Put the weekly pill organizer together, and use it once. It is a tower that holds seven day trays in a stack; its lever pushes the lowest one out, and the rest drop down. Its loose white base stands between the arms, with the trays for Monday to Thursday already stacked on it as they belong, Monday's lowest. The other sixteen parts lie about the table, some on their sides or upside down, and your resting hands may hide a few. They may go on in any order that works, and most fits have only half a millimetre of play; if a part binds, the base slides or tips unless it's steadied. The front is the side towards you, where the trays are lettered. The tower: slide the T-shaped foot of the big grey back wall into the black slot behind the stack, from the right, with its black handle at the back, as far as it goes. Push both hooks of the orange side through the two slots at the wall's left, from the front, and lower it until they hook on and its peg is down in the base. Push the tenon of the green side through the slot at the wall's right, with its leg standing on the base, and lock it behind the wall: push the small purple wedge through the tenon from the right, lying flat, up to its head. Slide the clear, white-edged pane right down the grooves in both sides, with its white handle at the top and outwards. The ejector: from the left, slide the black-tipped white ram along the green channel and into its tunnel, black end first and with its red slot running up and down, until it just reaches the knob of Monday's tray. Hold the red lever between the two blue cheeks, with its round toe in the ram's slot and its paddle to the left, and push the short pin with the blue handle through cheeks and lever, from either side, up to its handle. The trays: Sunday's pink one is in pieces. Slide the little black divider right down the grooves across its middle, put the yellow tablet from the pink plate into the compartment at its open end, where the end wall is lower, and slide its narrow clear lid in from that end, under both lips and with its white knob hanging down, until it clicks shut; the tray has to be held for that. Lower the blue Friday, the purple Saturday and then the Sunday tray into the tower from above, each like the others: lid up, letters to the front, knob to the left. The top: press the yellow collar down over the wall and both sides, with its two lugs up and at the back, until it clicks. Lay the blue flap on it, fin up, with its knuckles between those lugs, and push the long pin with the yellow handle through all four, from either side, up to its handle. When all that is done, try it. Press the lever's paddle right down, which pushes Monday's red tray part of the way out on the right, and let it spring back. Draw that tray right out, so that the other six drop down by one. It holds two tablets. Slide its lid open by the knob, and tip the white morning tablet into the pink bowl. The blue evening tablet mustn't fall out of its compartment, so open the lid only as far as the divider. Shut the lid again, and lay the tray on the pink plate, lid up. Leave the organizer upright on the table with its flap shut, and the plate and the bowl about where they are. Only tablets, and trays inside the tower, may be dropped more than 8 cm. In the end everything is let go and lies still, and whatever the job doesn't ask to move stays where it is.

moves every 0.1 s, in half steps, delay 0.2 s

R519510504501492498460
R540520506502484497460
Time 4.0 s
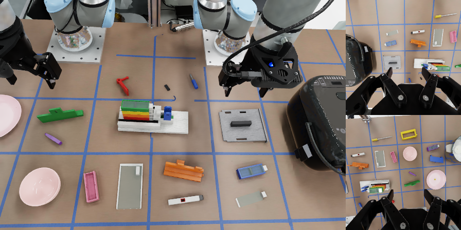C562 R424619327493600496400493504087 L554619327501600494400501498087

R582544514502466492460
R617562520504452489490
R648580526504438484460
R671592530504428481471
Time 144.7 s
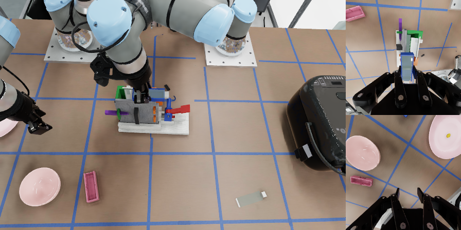C562 R405672326510598515446493584056 L490645343518597516498484599036

R351530341488522514500 L464534519
R353538342489524512500 L481526510
R353544342490524510500 L490520506
R354550343492526507500 L495512504
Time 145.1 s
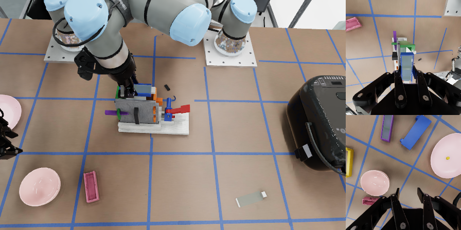C562 R388675307504600508453495588056 L481647347518597517500482598036

R353554344492526507500 L496506503
R359554350493526505500
R365554356493526505500
R381548374494522503500
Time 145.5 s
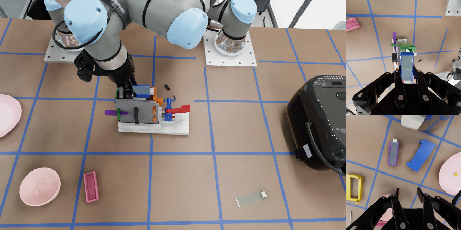C562 R370680288501600504462497593056 L480649348518597517500482598036

R395544389495520502500
R418536413495516502500
R437528433497512501500
R460518457497508501500
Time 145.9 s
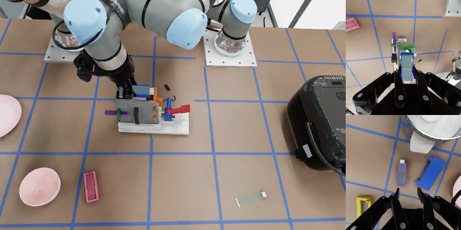C562 R355686272500600501471499596056 L480649348518597517500482598036

R475512475
R487506486
R494504494
R497502496
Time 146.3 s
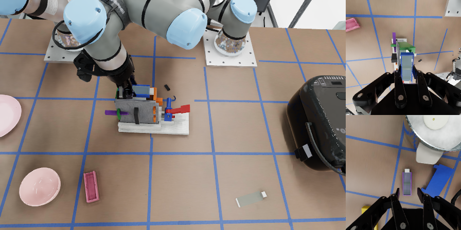C562 R349689265500600500475500597056 L480649348518597518500482598036

hold
hold
hold
hold
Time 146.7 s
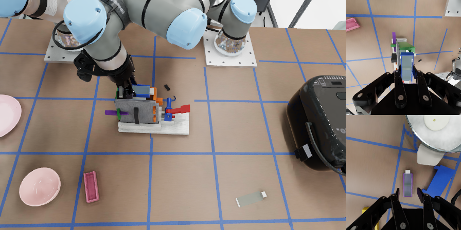C562 R349689265500600500476500597056 L480649348518597518500482598036

L498506499499500502490
L497512498500500504490
L497516498
L497520498
L497514498499500502490
L497512498496500500490
L498508499491500500490
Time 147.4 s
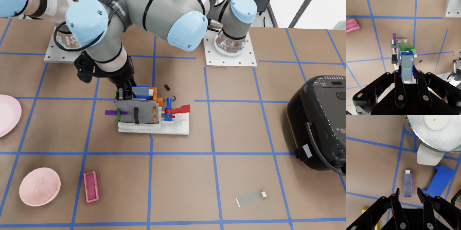C562 R349689265500600500476500597056 L479650348517597517501482598036

L499508502487500499490
L499506502481500501490
L500504504478500502490
L500504504477500501490
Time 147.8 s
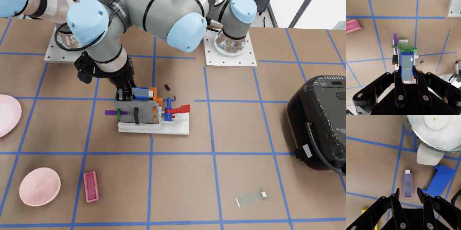C562 R349689265500600500476500597056 L479651347516598515501485599036

L502504505477500501490
L502508505479500500490
L502510505485500498490
L501510503491500500490
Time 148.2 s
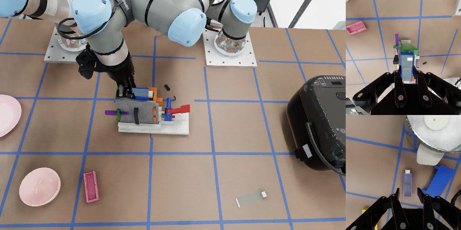C562 R349689265500600500476500597056 L479652348516599506501494600036

L501508503
L501504503
hold
hold
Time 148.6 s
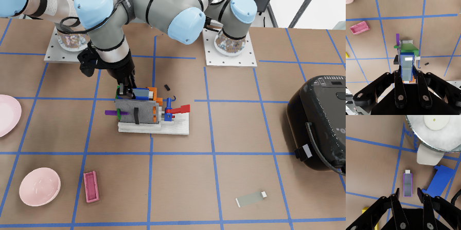C562 R349689265500600500476500597056 L479653348516599501501499600036

hold
hold
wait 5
L500500500500500500514
L500500500500500500510
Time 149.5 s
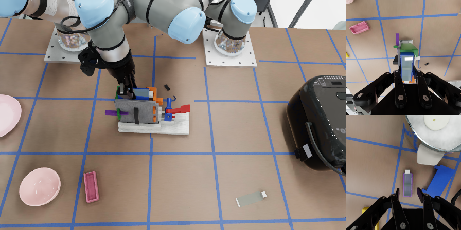C562 R349689265500600500476500597056 L479653348516599500501499600036

L500500500500500500510
L500500500500500500510
L500500500500500500510
hold
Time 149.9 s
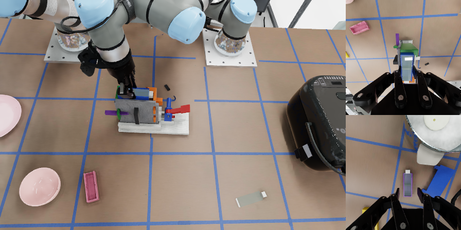C562 R349689265500600500476500597056 L479653348516599500501499600042

hold
hold
R501518503 L498486499
R501536503 L496472500
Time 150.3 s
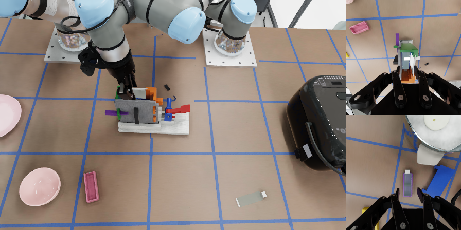C562 R349689265500600500476500597056 L479653348516599500501499600046

R501560503 L491456500
R502578505 L489442499
R503578504 L489446499
R503570504 L491452500
R503556504 L494466499
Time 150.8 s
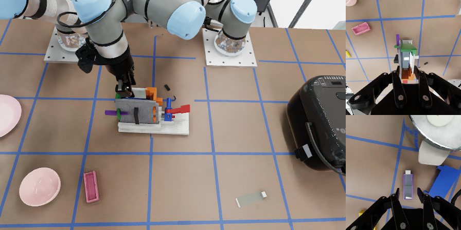C562 R349694265500600500476500597056 L478649348516599501501499600046

R501542503 L496478500
R501528503501500498494 L498486499
R501518503501500498494 L498492499
R501512503501500498460 L500494500
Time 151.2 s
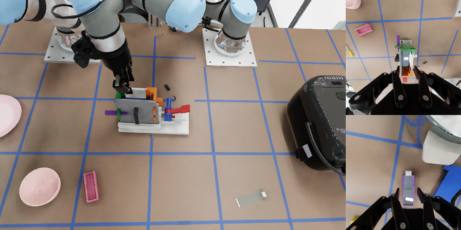C562 R349701265500600500475500597056 L477645348516599501501499600046

R501508503500500500460
R499506502500500500460
R499504502500500500460
R499504502502500501460
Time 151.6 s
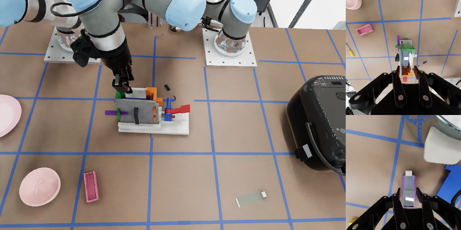C562 R349702265500600500475500597045 L477644348516599500501499600046

R499502502502500501464
R499502502502500501464
R499502502502500501464
hold
